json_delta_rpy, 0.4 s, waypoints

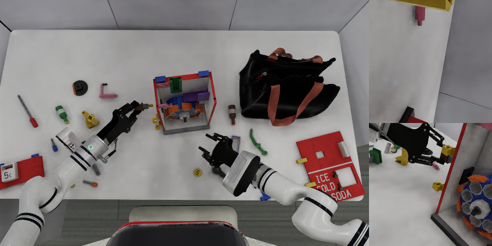R 287 -76 99, 52 62 -59, 84 -49 24, 35. L 390 134 109, 76 -62 -21, 33 8 94, 26. Camera 147 -11 866, 25 0 -97, -1 -100 0

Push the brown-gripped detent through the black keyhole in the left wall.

{"right": {"grip": 0.60}, "left": {"position": {"x": -0.7, "y": -5.9, "z": -8.7}, "rotation": {"roll": 2.0, "pitch": -1.4, "yaw": -0.4}, "grip": 0.00}}
